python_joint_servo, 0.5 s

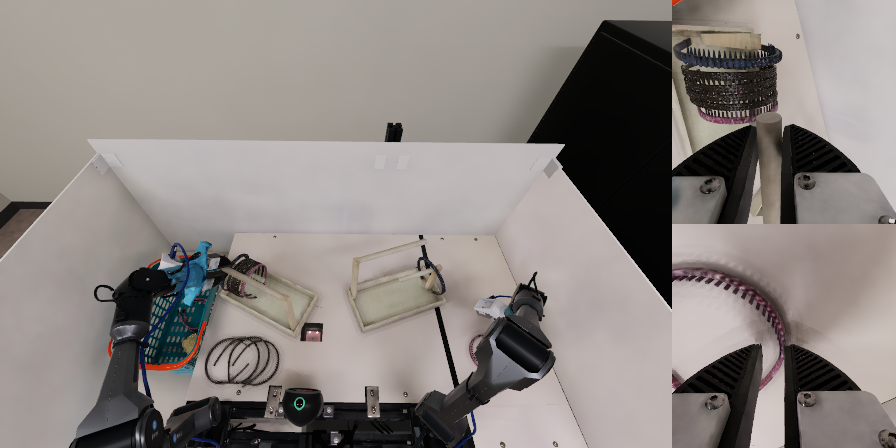R joints -46 107 -69 -11 57 -85, 209 -557 27, -13 -12 -98, 73 -68 -2, 15. L joints 17 71 -63 -35 57 -34, 334 274 242, 63 -31 -72, 64 -31 70, 17. Camera -61 -38 923, 64 0 -77, 1 -100 1
right.servo_j([-0.804, 1.876, -1.199, -0.197, 0.990, -1.487])
right.gripper.move(0.015)
left.servo_j([0.293, 1.236, -1.101, -0.619, 1.003, -0.597])
left.gripper.move(0.017)

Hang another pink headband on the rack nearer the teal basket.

right.servo_j([-0.795, 1.897, -1.175, -0.208, 0.929, -1.460])
right.gripper.move(0.016)
left.gripper.move(0.000)
